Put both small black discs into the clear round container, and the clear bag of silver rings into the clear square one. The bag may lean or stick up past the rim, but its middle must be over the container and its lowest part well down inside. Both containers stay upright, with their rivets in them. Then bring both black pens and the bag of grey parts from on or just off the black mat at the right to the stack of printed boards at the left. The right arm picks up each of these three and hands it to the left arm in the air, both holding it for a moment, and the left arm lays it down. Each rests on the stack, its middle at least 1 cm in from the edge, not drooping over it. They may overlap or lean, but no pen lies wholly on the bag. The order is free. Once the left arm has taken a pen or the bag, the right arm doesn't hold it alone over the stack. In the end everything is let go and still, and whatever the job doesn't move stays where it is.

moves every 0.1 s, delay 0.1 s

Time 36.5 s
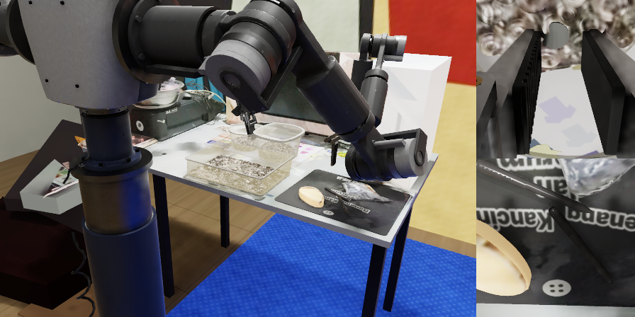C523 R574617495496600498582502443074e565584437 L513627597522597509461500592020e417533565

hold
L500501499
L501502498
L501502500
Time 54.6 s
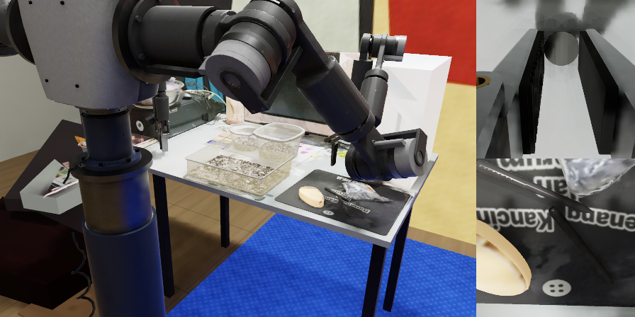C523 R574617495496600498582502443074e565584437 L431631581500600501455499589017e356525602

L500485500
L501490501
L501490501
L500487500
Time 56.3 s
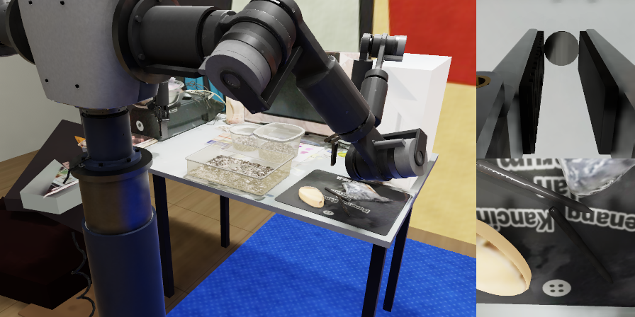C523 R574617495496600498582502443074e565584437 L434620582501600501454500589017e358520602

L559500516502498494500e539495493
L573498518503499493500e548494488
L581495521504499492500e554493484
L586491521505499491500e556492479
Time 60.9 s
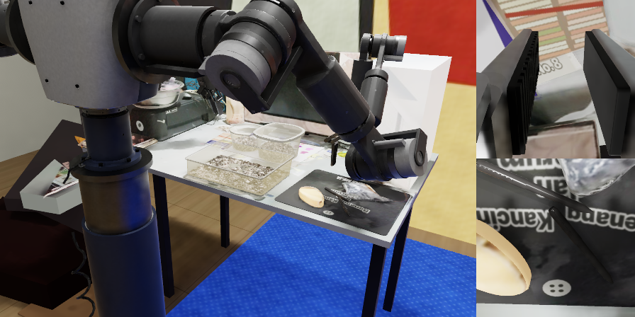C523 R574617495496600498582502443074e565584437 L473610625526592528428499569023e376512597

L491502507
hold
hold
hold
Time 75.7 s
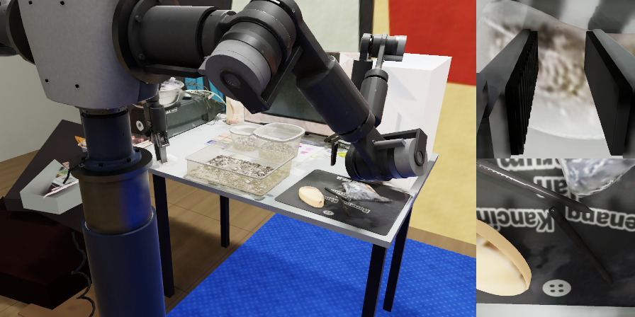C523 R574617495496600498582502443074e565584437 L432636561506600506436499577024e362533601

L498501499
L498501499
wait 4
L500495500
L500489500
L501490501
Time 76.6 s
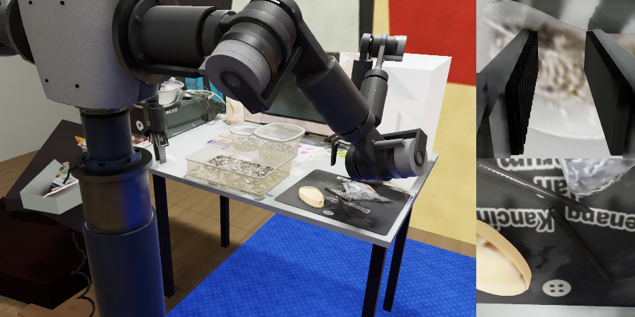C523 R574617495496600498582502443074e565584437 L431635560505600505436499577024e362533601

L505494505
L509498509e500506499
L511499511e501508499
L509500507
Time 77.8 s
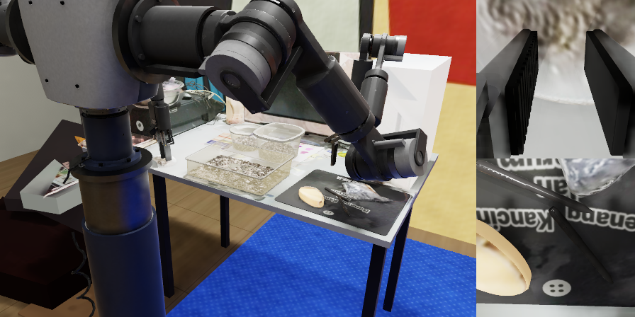C523 R574617495496600498582502443074e565584437 L435635564506600506436499577024e362537600

L492503489
L491503489
L500500500500500500500
L500500500500500500500
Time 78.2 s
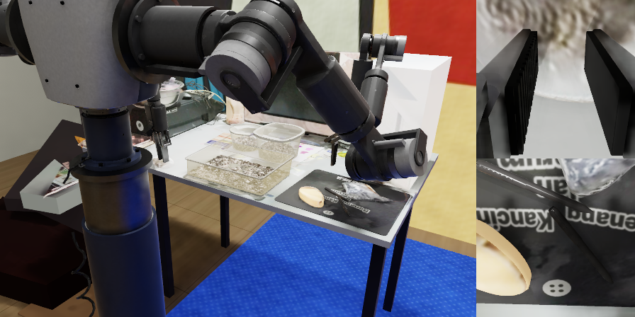C523 R574617495496600498582502443074e565584437 L434634562507600507436499577024e361538600

L495508496
L499504500
L500507501
L498504498
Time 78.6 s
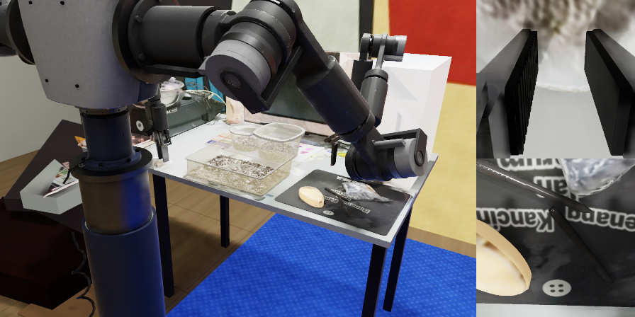C523 R574617495496600498582502443074e565584437 L434635562506600506436499577024e361538600

L500500500500500500500
L500500500
L503500504
L503501503
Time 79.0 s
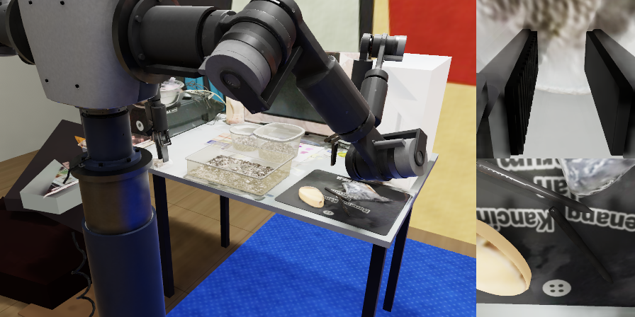C523 R574617495496600498582502443074e565584437 L434635562506600506436499577024e361538600

L501500502
L496501496499500501500
L492501491
L491501489
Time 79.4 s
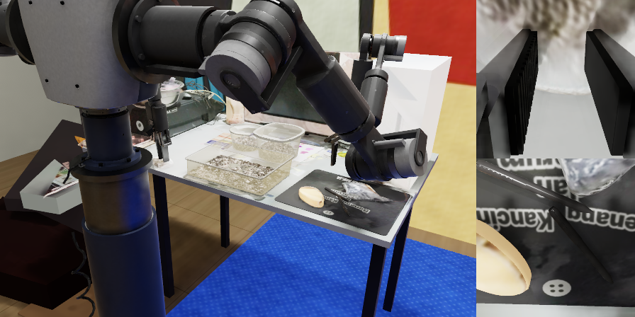C523 R574617495496600498582502443074e565584437 L434635562506600506436499576024e361538600

L491502488499500501500
L491502488e496511498
L491502489498500501500e495513498
L492502489
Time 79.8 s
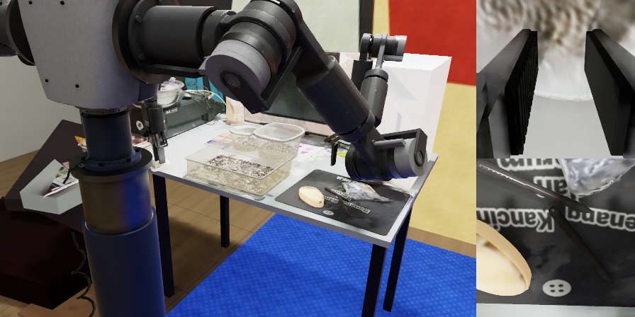C523 R574617495496600498582502443074e565584437 L430635557506600505436500577024e360540600

L495496495
L497489497
L499486499500500500517
L500485498500500500517e500502500
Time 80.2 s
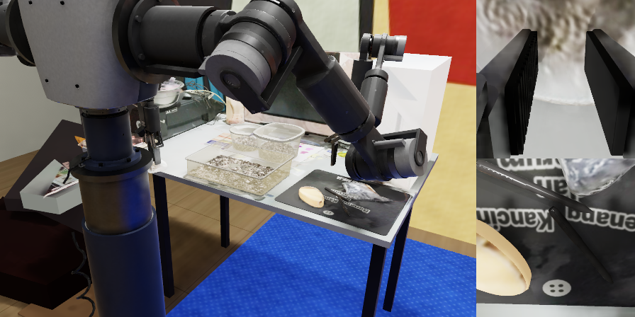C523 R574617495496600498582502443074e565584437 L428633555504600503436500576028e359541599

L499486498500500500512e499504499
L499487496
L498486497
L499488497
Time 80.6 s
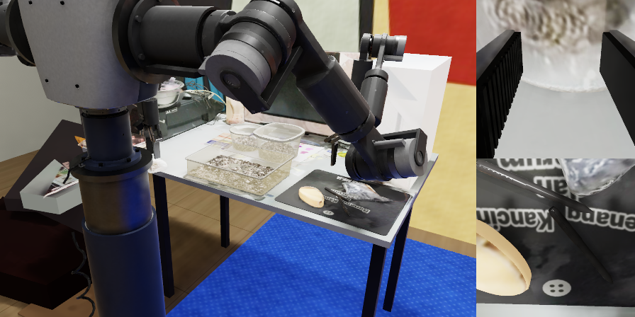C523 R574617495496600498582502443074e565584437 L427627554504600503435500576039e359540600

L500493499
L500498500e500505499
Le500506499
hold
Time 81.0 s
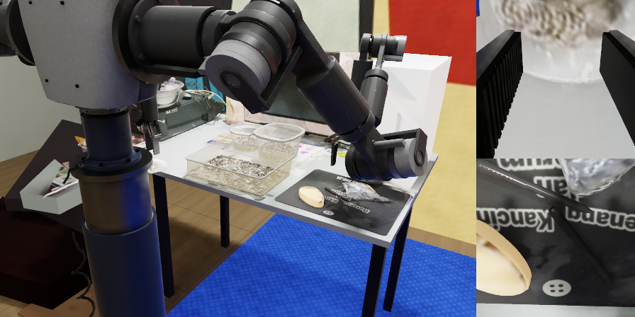C523 R574617495496600498582502443074e565584437 L427625553504600503435500576039e359540600

hold
hold
L501500497499501500500e500503499
L504501487496503499500e500509498
L508503473492505497500e499519495
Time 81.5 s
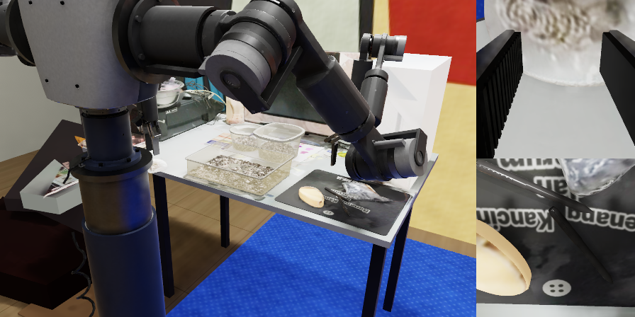C523 R574617495496600498582502443074e565584437 L427625552505600501437502578039e359543599

L511503460488506496500e498529492
L514502449484508495500e497538487
L517498440480509493500e494546483
L519493434477509490500e491553477
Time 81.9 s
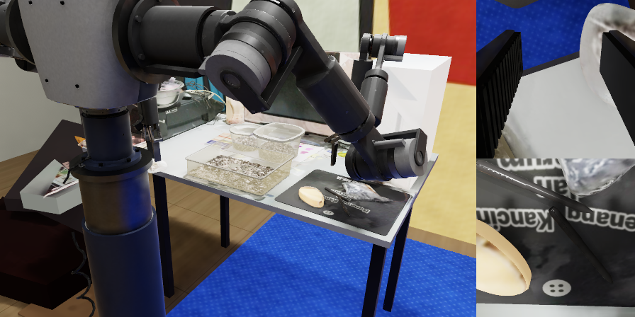C523 R574617495496600498582502443074e565584437 L433625532511597479448524582039e357557594

L520486432475509488500e488557471
L521479433474507486500e485560463
L523473439472505484500e481562456
L522467448471502483500e476561448
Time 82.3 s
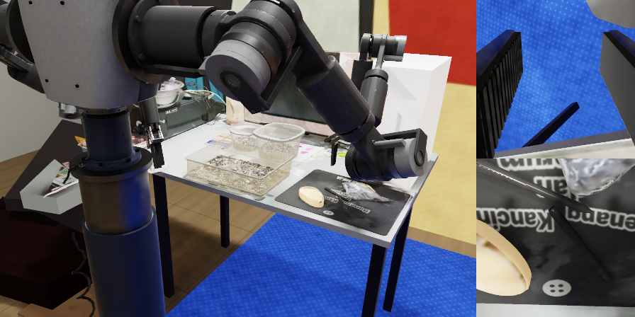C523 R574617495496600498582502443074e565584437 L443616505525578443469562572039e351579580

L522464460472498482500e472558440
L522464474473494480500e468553432
L519468491473489480500e463547426
L514476507475485482500e460539420
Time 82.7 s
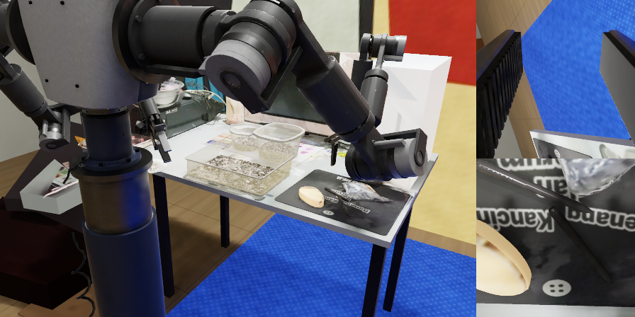C523 R574617495496600498582502443074e565584437 L452600494548540422490591541039e339600554

L508488520478481485500e460529417
L501500531481478487500e460519415
L491513539484476490500e460509414
L482526542486474494500e461499416
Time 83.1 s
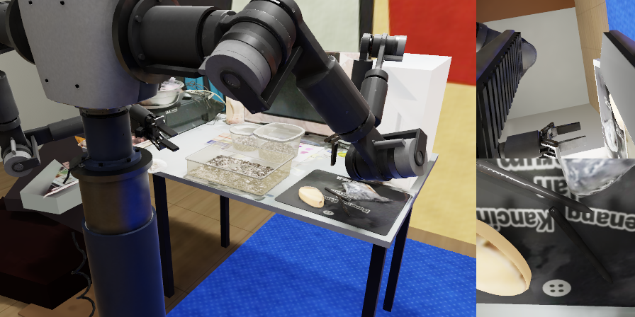C523 R574617495496600498582502443074e565584437 L454598507575508435503599515039e323609522

L472537541489473498500e462491419
L461546537491474501500e465483424
L454550531493476504500e469478430
L450551525495478506500e474475439
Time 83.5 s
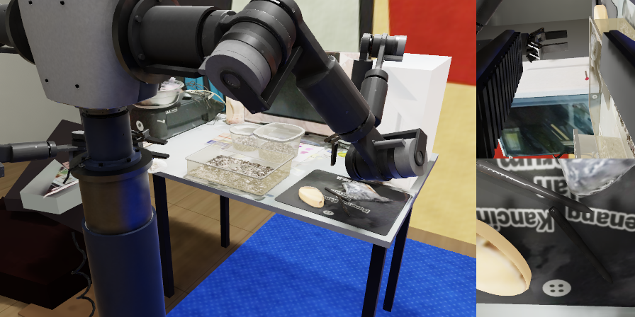C523 R574617495496600498582502443074e565584437 L440614524594501466501600505039e309604492

L448548518497481507500e478473447
L450543511497484508500e482474456
L457535506498487507500e486477465
L467526502499491506500e491482475
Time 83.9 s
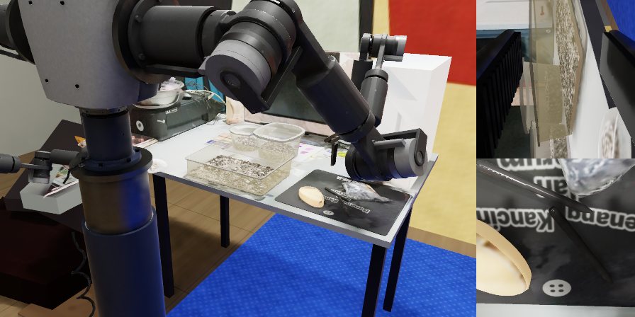C523 R574617495496600498582502443074e565584437 L421631531599509490491600503039e301596474

L480515500499495504500e495489485
L492506500e498496494
L498502499
hold
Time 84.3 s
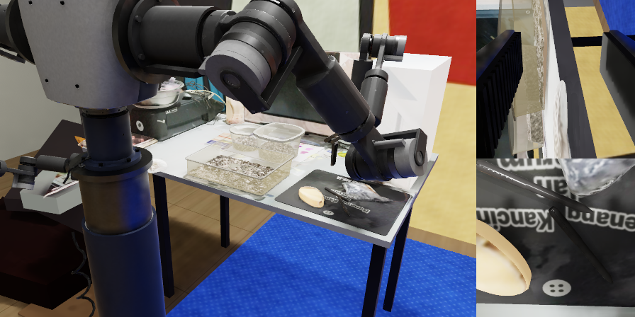C523 R574617495496600498582502443074e565584437 L416635531599512494488599501039e300593470

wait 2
L511502511e505509511
L534504530e516524531
L540502535e519527537
L523499520e511515522
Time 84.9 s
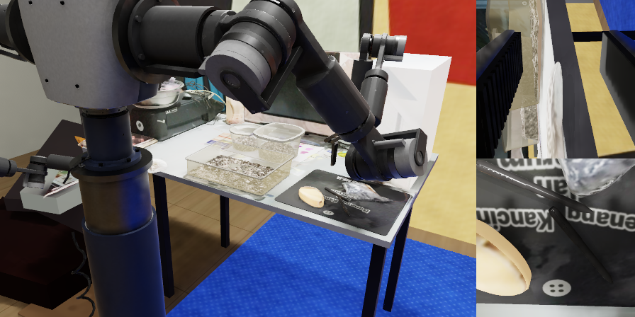C523 R574617495496600498582502443074e565584437 L426636540599512495488599500039e303597475

L506499506
hold
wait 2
L500500500500500500495
L500500500500500500495
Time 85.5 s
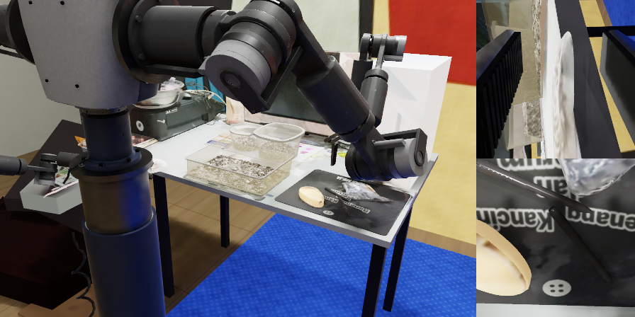C523 R574617495496600498582502443074e565584437 L428636542599512495488599501038e305600479

L500500500500500500492
L500500500500500500492
L500500500500500500492
L500500500500500500492
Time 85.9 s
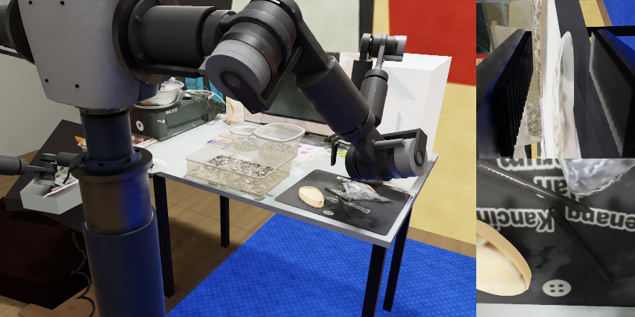C523 R574617495496600498582502443074e565584437 L428636542599512495488599501025e305600479

L500500500500500500492
L500500500500500500492
L500500500500500500492
L500500500500500500493
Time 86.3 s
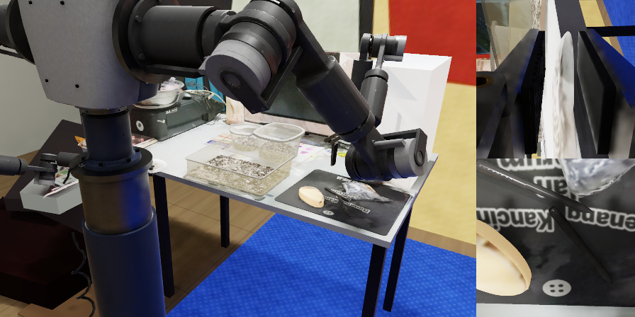C523 R574617495496600498582502443074e565584437 L428636542599512495488599501014e305600479

L500500500500500500494
L500500500500500500495
L500500500500500500495
hold
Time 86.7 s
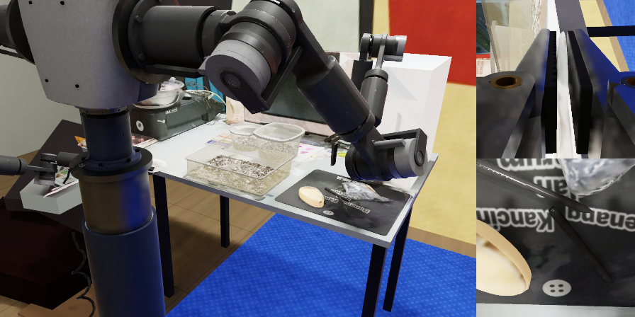C523 R574617495496600498582502443074e565584437 L428636542599512495488599501004e305600479

hold
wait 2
L500494500500500500506
L500488499
L499485498
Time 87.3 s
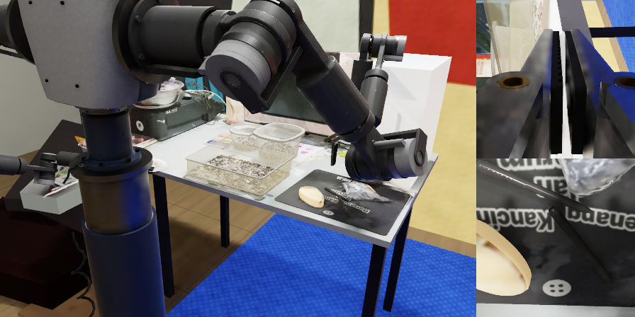C523 R574617495496600498582502443074e565584437 L428634542599512495488599501003e304599479

L499485499
L499486499
L499492499
L500497500
